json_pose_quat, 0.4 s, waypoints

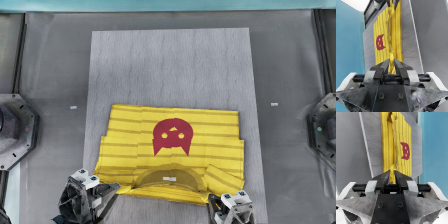R -174 -82 147, 64 37 -68, 75 -10 65, 12. L -155 112 163, 48 -57 -66, -76 11 -64, 12. Camera -176 -11 790, 29 3 -96, 1 -100 -2
{"right": {"position": [-0.174, -0.082, 0.147], "rotation": [0.112, 0.634, 0.660, 0.387], "gripper": 0.012}, "left": {"position": [-0.155, 0.112, 0.163], "rotation": [0.035, -0.528, 0.744, -0.408], "gripper": 0.012}}

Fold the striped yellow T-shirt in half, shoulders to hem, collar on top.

{"right": {"position": [-0.175, -0.082, 0.150], "rotation": [0.109, 0.632, 0.659, 0.393], "gripper": 0.000}, "left": {"position": [-0.152, 0.115, 0.146], "rotation": [0.060, -0.526, 0.747, -0.402], "gripper": 0.000}}
